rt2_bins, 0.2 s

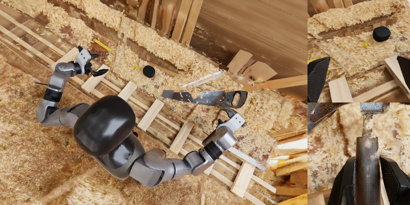R 355 -285 78, 47 -2 -88, -16 -98 -7, 27. L 213 314 182, 83 -25 -50, -29 -96 0, 81. Camera 41 -133 952, 22 18 -96, 63 -77 0

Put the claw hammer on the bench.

0 134 124 127 133 123 83 255 128 128 128 128 128 128 0
